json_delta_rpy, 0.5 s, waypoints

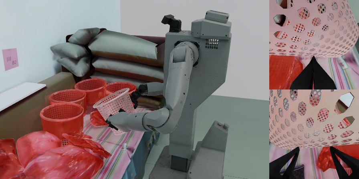R 467 -18 217, 35 82 -45, 85 -8 52, 89. L 441 237 205, 41 -78 -47, -83 -11 -55, 0. Camera -275 1617 1016, 35 -87 -34, -93 -38 0

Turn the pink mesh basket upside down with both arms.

{"right": {"position": {"x": -22.7, "y": 8.0, "z": 18.0}, "rotation": {"roll": 11.6, "pitch": 18.9, "yaw": 6.2}}, "left": {"position": {"x": -19.6, "y": -10.1, "z": 28.0}, "rotation": {"roll": -12.5, "pitch": 17.7, "yaw": -7.2}}}
